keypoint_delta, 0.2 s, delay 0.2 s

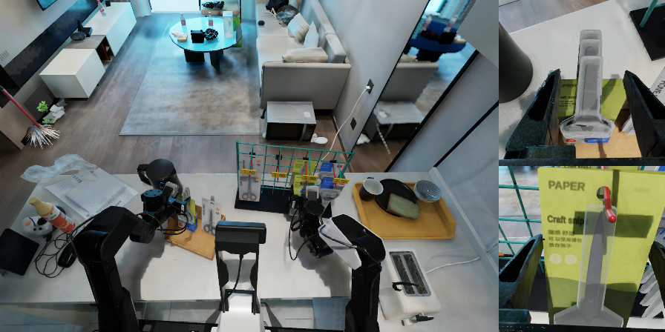R 219 786 504, 10 20 97, 99 0 -10, 82. L -250 839 502, 31 49 81, 93 1 -36, 48. Camera 1051, 1 79 62, 100 -1 0

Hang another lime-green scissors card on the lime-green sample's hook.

R500500500541500496459500505 L500499497496499502504499499
